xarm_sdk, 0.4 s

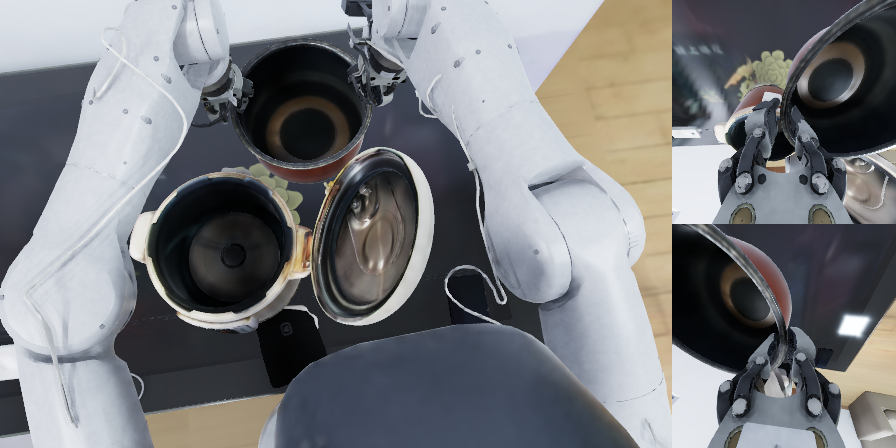R 607 -83 333, 15 17 -97, 1 -98 -17, 14. L 612 143 335, 17 -5 -98, 0 -100 5, 14. Camera 189 33 1027, 27 -4 -96, -15 -99 0
right.set_servo_cartesian([606.8, -83.2, 333.4, -169.9, -8.8, -0.9])
right.set_gripper_position(102)
left.set_servo_cartesian([611.6, 143.1, 334.6, 176.8, -9.5, 0.6])
left.set_gripper_position(95)

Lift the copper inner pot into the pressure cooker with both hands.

right.set_servo_cartesian([599.2, -66.9, 354.8, -169.7, -9.2, -1.1])
right.set_gripper_position(0)
left.set_servo_cartesian([603.5, 162.4, 359.8, 177.6, -10.1, 0.3])
left.set_gripper_position(0)
